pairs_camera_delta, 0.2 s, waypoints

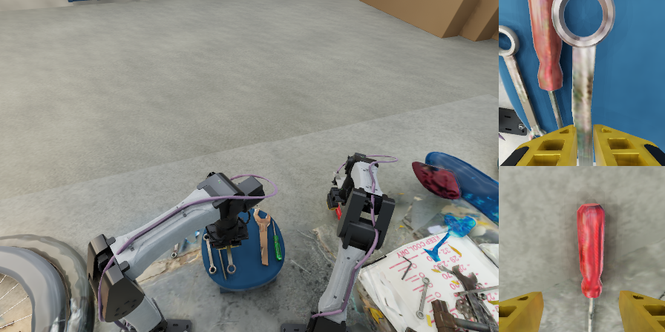R 352 162 922, -1 68 74, 100 1 0, 52. L -59 219 666, -3 68 73, 98 -12 15, 10. Camera 837, 1 -67 -75

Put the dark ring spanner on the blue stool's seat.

R: position x=+5 y=+9 z=+19 rotation rx=+0.4 ry=-0.8 rz=-0.4 grip=+1 | L: position x=+7 y=+7 z=+9 rotation rx=+0.8 ry=+0.9 rz=-0.4 grip=-10
